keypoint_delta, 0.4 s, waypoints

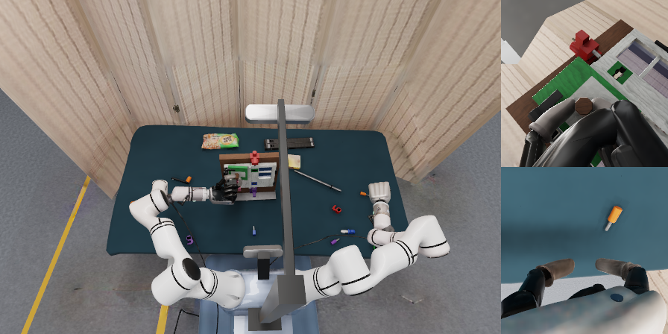R 567 1148 524, 39 91 14, -2 -14 99, 25, tips 14 95 118, 4 120 150, -8 78 94, -25 82 77, -43 76 77. L -50 1006 551, 51 -46 73, 70 71 -4, 16, tips 17 96 114, 44 112 139, 34 75 79, 51 74 70, 61 80 51. Camera 1255, 0 86 51, 100 0 0

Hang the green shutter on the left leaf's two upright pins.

R500500500500501495500499504t500500499i500500500l500500500 L500503499489489502511512500t500500500i500500500
